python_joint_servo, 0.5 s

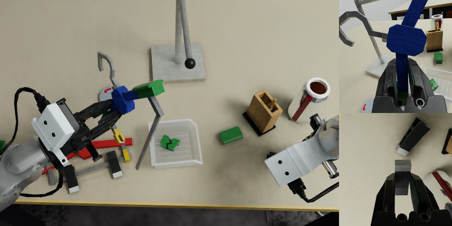R joints -70 -79 83 8 -1 -9 60, 301 -263 62, 18 -2 -98, 87 46 15, 18. L joints -65 72 -99 2 -77 -44 -17, 341 87 168, 59 -81 1, -79 -58 -17, 14. Camera 68 -2 670, 46 0 -89, 0 -100 0
right.servo_j([-1.225, -1.371, 1.448, 0.137, -0.022, -0.150, 1.056])
right.gripper.move(0.018)
left.servo_j([-1.133, 1.260, -1.728, 0.029, -1.337, -0.761, -0.293])
left.gripper.move(0.014)

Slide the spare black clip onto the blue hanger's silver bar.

right.servo_j([-1.196, -1.472, 1.363, 0.019, 0.094, -0.459, 0.855])
right.gripper.move(0.000)
left.servo_j([-1.118, 1.198, -1.651, 0.120, -1.524, -0.827, -0.516])
left.gripper.move(0.000)
